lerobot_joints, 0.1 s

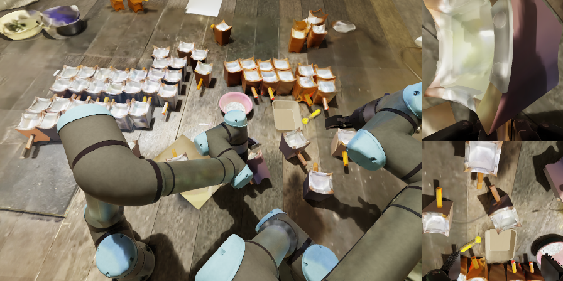R joints 44 -126 112 -96 -70 -42, 377 -371 400, 46 1 -89, 0 100 1, 88. L joints 35 -74 112 -129 -107 181, 347 -90 72, -24 -17 -96, -78 -55 29, 14. Camera -101 21 1009, 55 2 -83, 5 -100 1
{"right_j1.pos": 43.9, "right_j2.pos": -125.9, "right_j3.pos": 111.6, "right_j4.pos": -95.7, "right_j5.pos": -70.3, "right_j6.pos": -41.8, "right_grip.pos": 100, "left_j1.pos": 35.1, "left_j2.pos": -73.8, "left_j3.pos": 112.2, "left_j4.pos": -128.7, "left_j5.pos": -106.8, "left_j6.pos": 180.8, "left_grip.pos": 16}

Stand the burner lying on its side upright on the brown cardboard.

{"right_j1.pos": 43.9, "right_j2.pos": -125.9, "right_j3.pos": 111.6, "right_j4.pos": -95.7, "right_j5.pos": -70.3, "right_j6.pos": -41.8, "right_grip.pos": 100, "left_j1.pos": 34.4, "left_j2.pos": -74.8, "left_j3.pos": 113.0, "left_j4.pos": -129.4, "left_j5.pos": -103.8, "left_j6.pos": 177.5, "left_grip.pos": 0}
